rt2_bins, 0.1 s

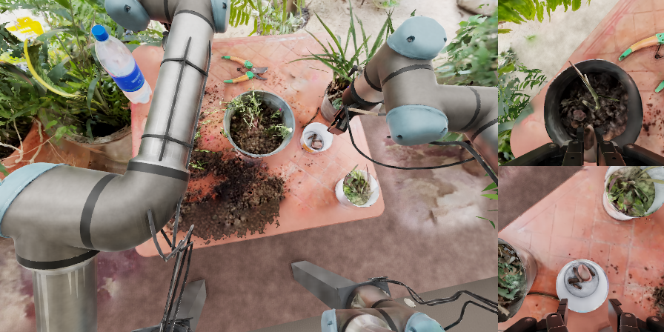R 551 -260 182, -1 0 -100, -79 61 1, 48. L 898 160 170, 16 -2 -99, -76 -64 -11, 14. Camera 315 77 773, 24 -12 -96, -16 -98 8

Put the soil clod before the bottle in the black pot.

0 128 128 128 128 128 128 115 128 128 128 128 128 128 254
